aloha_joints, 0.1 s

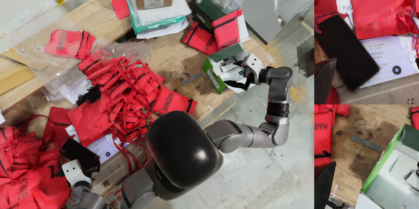R joints 29 -53 -65 -8 27 37 82, 165 -345 181, 70 40 -59, 48 -88 -2, 82. L joints 21 38 60 -51 -21 82 -59, 171 288 125, 70 -15 -70, -16 -99 5, 82. Camera 24 53 876, 25 -13 -96, -52 -86 -2
[0.373, 0.657, 1.052, -0.883, -0.360, 1.434, -1.031, 1.00, 0.506, -0.923, -1.127, -0.138, 0.475, 0.640, 1.437, 1.00]

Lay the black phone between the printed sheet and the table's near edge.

[0.349, 0.638, 0.979, -0.881, -0.326, 1.467, -0.949, 1.00, 0.506, -0.923, -1.127, -0.138, 0.475, 0.640, 1.437, 1.00]
